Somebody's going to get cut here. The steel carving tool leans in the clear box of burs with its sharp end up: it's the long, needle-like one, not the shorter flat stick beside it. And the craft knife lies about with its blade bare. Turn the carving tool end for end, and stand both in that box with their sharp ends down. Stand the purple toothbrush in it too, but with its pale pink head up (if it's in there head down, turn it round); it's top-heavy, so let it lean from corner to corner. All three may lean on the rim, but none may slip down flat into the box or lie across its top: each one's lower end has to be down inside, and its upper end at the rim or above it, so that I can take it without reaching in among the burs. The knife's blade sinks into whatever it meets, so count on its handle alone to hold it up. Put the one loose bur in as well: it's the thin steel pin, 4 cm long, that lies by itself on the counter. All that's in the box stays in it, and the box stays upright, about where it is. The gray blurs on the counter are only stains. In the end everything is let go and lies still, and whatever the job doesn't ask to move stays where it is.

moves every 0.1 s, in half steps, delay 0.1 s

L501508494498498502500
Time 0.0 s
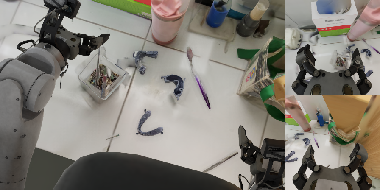C579 R569709271514530594599501484121e541683135 L464702333532557576591502460121e416698217

L502514487496494503500
L507530472495488505472
L509542460493484507472
L513552451489484508460
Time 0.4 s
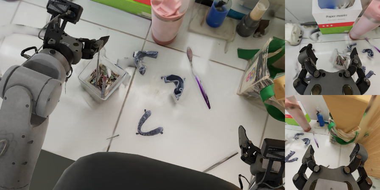C579 R569709271514530594599501484121e541683135 L464706330524560576594505466104e418697214

L513554449489482508470
L511536463493488505481
L513536463491488506468
L508546456490482510473
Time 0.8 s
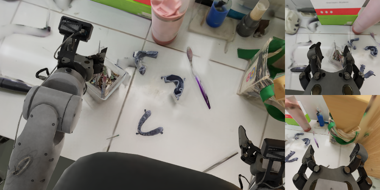C579 R569709271514530594599501484121e541683135 L465715322512565575597509477063e421697206

L512538465493490505484
L510538469493490503473
L505540471493486507475
L510542469493490505484
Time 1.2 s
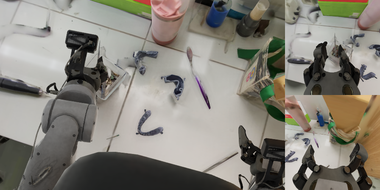C579 R569709271514530594599501484121e541683135 L465723316500569572598513487026e425696201

L506536478494492503500
L504530487494494503500
L504526491496494503500
L503520493
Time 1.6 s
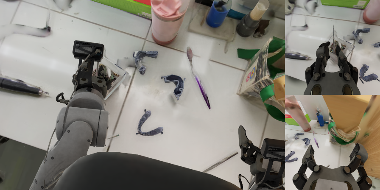C579 R569709271514530594599501484121e541683135 L466730313494572569599515493017e428695199

L503516493498498502500e493502505
L501512494e489502508
L502510498498498502500
L502512498
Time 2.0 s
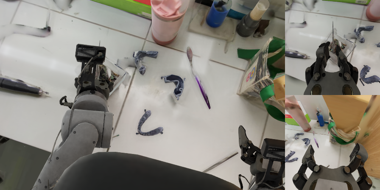C579 R569709271514530594599501484121e541683135 L467733312492572568598517494017e427695199

L502514498498498500500
L502510498
L502504498
hold
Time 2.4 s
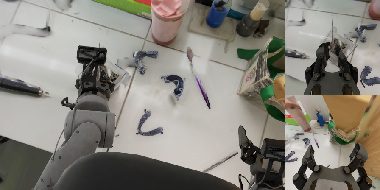C579 R569709271514530594599501484121e541683135 L467735311490573568598517495017e428695199

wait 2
L501504504501496504500
L500506508500494508500
L501510514498494511495
L499512516500496508495
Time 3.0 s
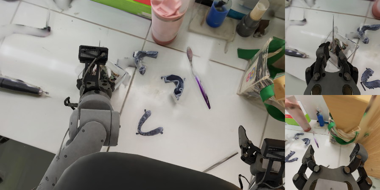C579 R569709271514530594599501484121e541683135 L466736312485573567598521498016e429696201

L503510514501498506500e497506525
L500510510e490506522
L500510510
L500512508
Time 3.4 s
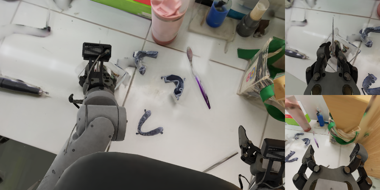C579 R569709271514530594599501484121e541683135 L466739314482572567597524500013e430697205

L498508509
L495506507
L497506507
L499506504498498502488
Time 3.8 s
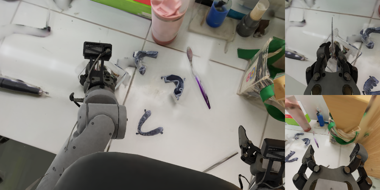C579 R569709271514530594599501484121e541683135 L466740316482572567597524500013e430697206

L498502502500498500488e494502511
Le491502508
hold
hold
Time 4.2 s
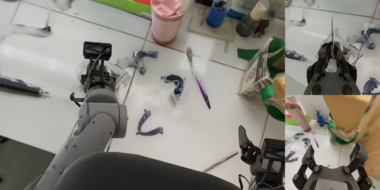C579 R569709271514530594599501484121e541683135 L466741316481572567597525501004e429697207

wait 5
L500494502
L500490502
L502480502498502502498
L502472502499504504498
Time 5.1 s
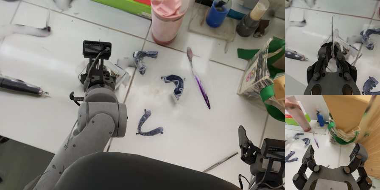C579 R569709271514530594599501484121e541683135 L466740316481572566597525500004e429697207

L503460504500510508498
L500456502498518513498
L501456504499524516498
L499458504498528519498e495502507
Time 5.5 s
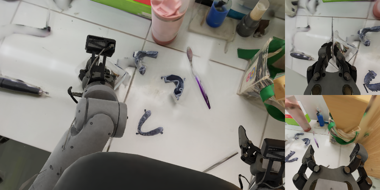C579 R569709271514530594599501484121e541683135 L467732316483572567594531490002e427698210

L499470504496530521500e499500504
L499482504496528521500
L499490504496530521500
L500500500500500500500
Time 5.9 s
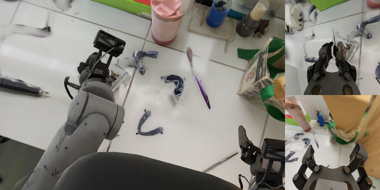C579 R569709271514530594599501484121e541683135 L467728316487572568584545469000e425698212

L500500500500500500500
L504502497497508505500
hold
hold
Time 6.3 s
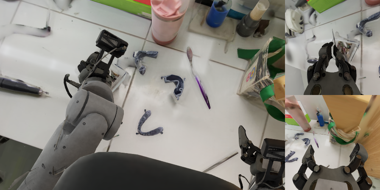C579 R569709271514530594599501484121e541683135 L467727316488572568582546466000e424698213

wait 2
L500500500498506502500
L498500502499510504500
L497498505497518507514
L497496507496526509506e498500498
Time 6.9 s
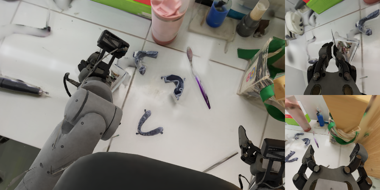C579 R569709271514530594599501484121e541683135 L468728316490573567579547460001e422698214

L494492511494532511505e498500500
L495496507492532510500
L492494512494534511500
L492494512494534513500
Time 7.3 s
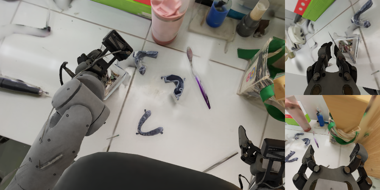C579 R569709271514530594599501484121e541683135 L468727316501576565562550440005e420698215

L492494512494534513505e486500523
L494492513494534511505e490498522
L494492513494534511506
L492492514494534513500
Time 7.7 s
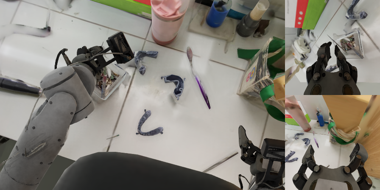C579 R569709271514530594599501484121e541683135 L467726317511580559539551423010e416697221

L490494512494534511505
L492494512494534511500e444480560
L490496514494534513500e434472570
L490494514495536515500
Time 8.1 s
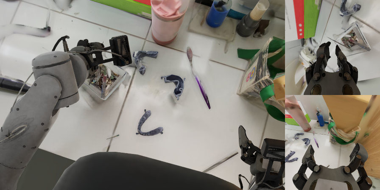C579 R569709271514530594599501484121e541683135 L466725318519584550513549414015e408695231

L492494512494536513505
L494494513494536513505e444456570
L494496513492536514506e421428588
L489494514495536515500
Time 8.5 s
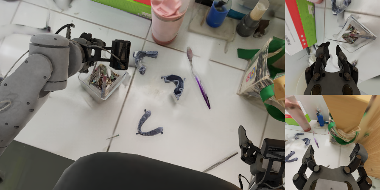C579 R569709271514530594599501484121e541683135 L465724319524588540485544411019e397687244

L489494514495536515505
L490496512495536515500e444382590
L490498514495536517500
L490500514495536517500
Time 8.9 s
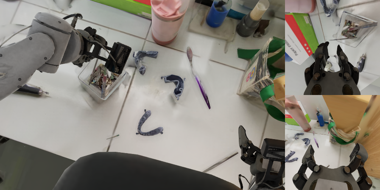C579 R569709271514530594599501484121e541683135 L465724320526592528458537417024e385667262

L496500511495536515500
L492502514497536515500
L492502514497536517500
L492502514497536517500
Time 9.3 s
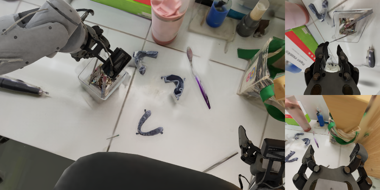C579 R569709271514530594599501484121e541683135 L464725320524596516434528430024e386644276

L499500515495538515500
L499500515495536515500
L498502513497536515500
L502504508495536515500
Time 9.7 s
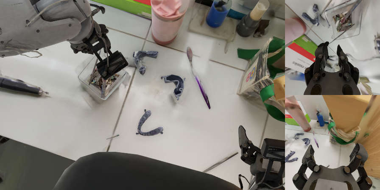C579 R569709271514530594599501484121e541683135 L464725322517598506415518450024e396627285

L502504508495536515500e564456524
L503504507494536513500e569452521
L500504510494538513500
L500504510495538515500
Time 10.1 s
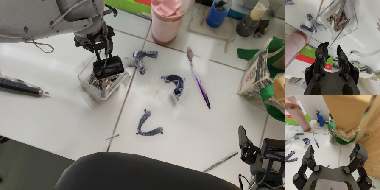C579 R569709271514530594599501484121e541683135 L465726322509600497404508474024e408620289

L500504510495536515500
L503504507494536513500e574476506
L502504508494536513500e574480502
L500502508495538515500
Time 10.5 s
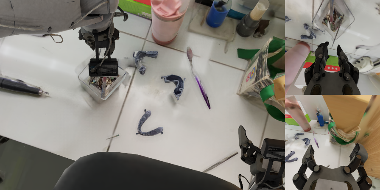C579 R569709271514530594599501484121e541683135 L465727324499600490400499501024e422615291

L502504508494536513500
L503504507496534513500
L501506506496526511500
L502506502495520507500
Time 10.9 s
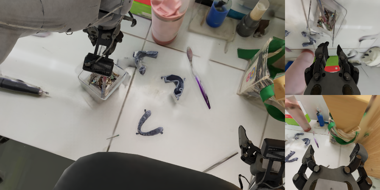C579 R569709271514530594599501484121e541683135 L465727326487598488404491526024e433615291

L500504502499510504500
hold
hold
hold
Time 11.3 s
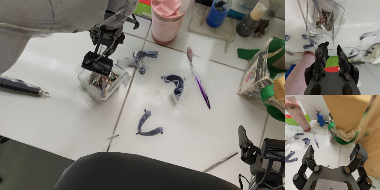C579 R569709271514530594599501484121e541683135 L465727326484598488406489532024e436616291

hold
L498508498
L496516499
L494522499500500500496
L494524499
L495522497
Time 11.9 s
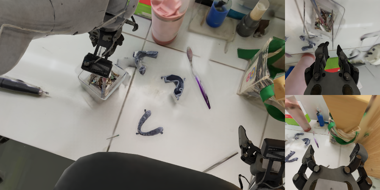C579 R569709271514530594599501484121e541683135 L464730326484598488406488532023e436617291

L495518497
L498510498
L498510500
L498512500
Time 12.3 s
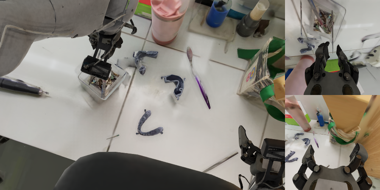C579 R569709271514530594599501484121e541683135 L464734326484598488406488532021e436620291

L496514499
L498514498
L498508500500500500479
L500502500500500500479
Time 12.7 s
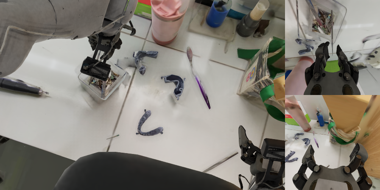C579 R569709271514530594599501484121e541683135 L463736325484598488406488532016e436621291

L502500500500500500491
hold
hold
hold
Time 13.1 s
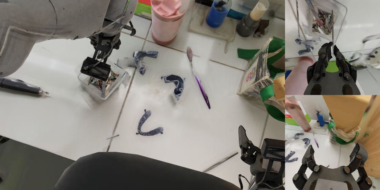C579 R569709271514530594599501484121e541683135 L463736325484598488406488532003e436621291

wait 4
L500496502
L501490504
L502478508496498501499
L504466511492496502499
L502458512485490505499
L499454506479486508499
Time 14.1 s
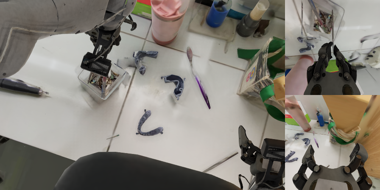C579 R569709271514530594599501484121e541683135 L463731326482597482405488530003e438621291

L494466503479480506499
L493476497480474504499
R486502501500496500500 L490488492484468501499
R472502503500492500500 L491496487490464500499
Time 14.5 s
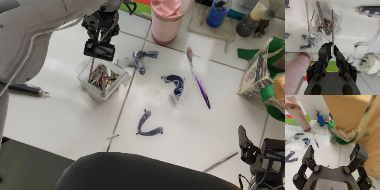C579 R568709271514530594599501485121e542683135 L462724325483592464402489516003e441625290

R448504504498486500472 L491500485491464498499
R432506505496482501472 L491500485491468498499
R440506505498484500483 L492500489493476497499
R440506505498484500471 L494500489493478497499
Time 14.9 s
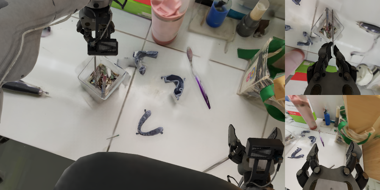C579 R558710272505531595600501494095e542683134 L461724321494590456401489493003e438627291

R432506507498482500474 L494500489494476499499e488494502
R424506508498480500484 L494500489494476499499e488492502
R454502507498488498500 L489498496498486500499
R455504509498486498485 L493498495496484499499
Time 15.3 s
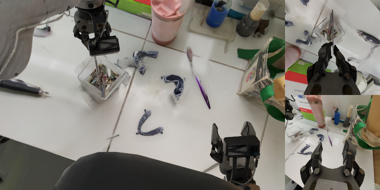C579 R545711273494533594600502506069e544683135 L461724319502588452403490478003e435627291

R438504516498480500485 L494498491494476499499
R428504518498476500491 L494498489493474497499
R431502523498474500493 L492498489493474497499
R432504527498472498494 L494496491493474497499
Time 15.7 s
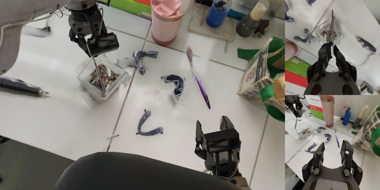C579 R533712275481535592598502520053e546687139 L460724316510586449408489463003e430626292

R434502529498474498500 L494498489493476497499e480484500
R434502529498474500495 L494498489493474497499e482482499
R432500529498474500495 L488498490494474501499
R435500531498474498500 L488496490494476499499
